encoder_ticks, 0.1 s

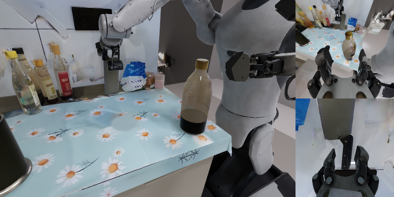R joints 47 -97 -89 -70 12 -55 69, 513 -403 225, 1 -87 -49, 100 0 2, 62. L joints 92 -47 -117 -135 -9 -42 -64, 293 151 275, 28 -93 -23, -96 -29 0, 83. Camera 651 400 366, -38 -81 -45, -91 41 3
2586,950,1038,1250,2180,1424,2837,62,3093,1512,718,517,1942,1568,1320,83

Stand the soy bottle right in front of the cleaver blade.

2589,944,1038,1252,2192,1418,2841,62,3093,1512,718,517,1942,1568,1320,83
